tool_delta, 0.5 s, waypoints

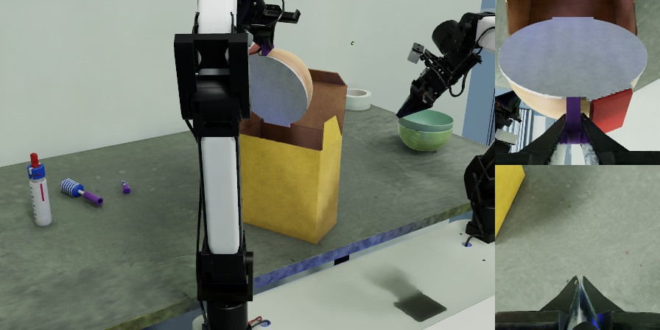R 336 392 1239, -61 77 20, 30 -1 95, 0. L 34 201 1041, 35 74 57, -85 0 53, 10. Camera 592, 0 38 92, 100 0 0

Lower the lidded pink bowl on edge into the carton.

R500500500500500500500 L551499647499534501490
